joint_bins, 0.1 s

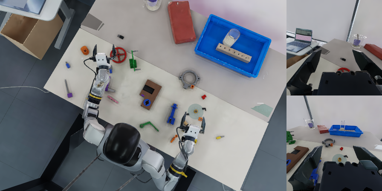R joints 20 -29 -29 -38 37 28 17, 268 -246 150, 97 14 -18, 14 -99 1, 82. L joints -25 27 7 5 -29 16 22, 416 304 160, 92 40 -4, 40 -91 6, 82. Camera 49 -72 1468, 16 7 -98, 40 -91 0

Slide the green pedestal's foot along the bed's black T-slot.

128 128 128 128 128 128 128 255 119 130 110 129 116 124 147 255
